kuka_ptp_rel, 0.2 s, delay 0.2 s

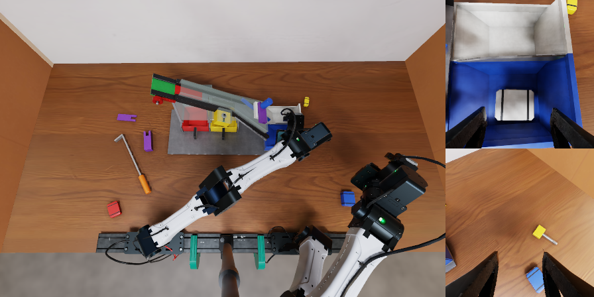R joints -40 45 46 -41 1 0, 201 -418 242, 58 -51 -64, -65 -76 1, 41. L joints -59 153 145 -57 -27 -50, 375 -226 84, 58 -9 -81, -7 -100 5, 59. Camera 49 9 891, 32 1 -95, 0 -100 -1

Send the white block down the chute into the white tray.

R: GRIP(42.3)
L: PTP_REL {A1 -0.02, A2 -0.09, A3 -0.08, A4 0.08, A5 0.00, A6 -0.02}
L: GRIP(59.3)
